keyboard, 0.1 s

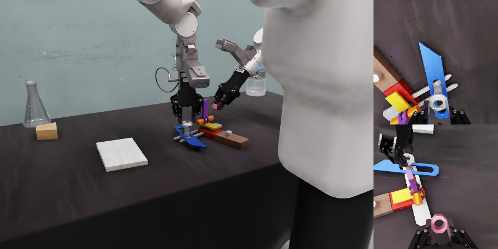R 100 293 1012, -62 71 -32, -46 0 89, 27. L 1 304 885, 0 100 1, -97 0 -24, 32. Camera 366, 0 34 94, 100 0 0

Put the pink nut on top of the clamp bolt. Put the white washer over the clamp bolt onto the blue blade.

R> x27 L> f2 x32
